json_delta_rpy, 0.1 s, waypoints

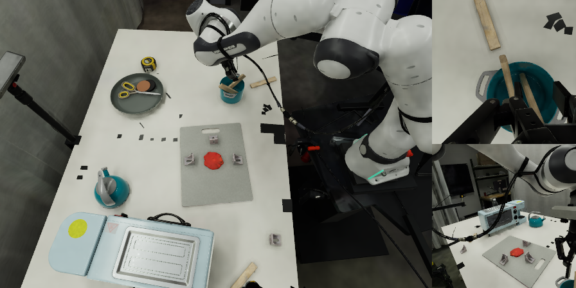R 444 -408 153, -43 0 -90, 1 100 0, 40. Camera 585 343 930, -4 -48 -88, -100 8 0

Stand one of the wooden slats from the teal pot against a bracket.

{"arm": {"position": {"x": -1.1, "y": -18.3, "z": 7.3}, "rotation": {"roll": 0.1, "pitch": -1.4, "yaw": 1.2}}}
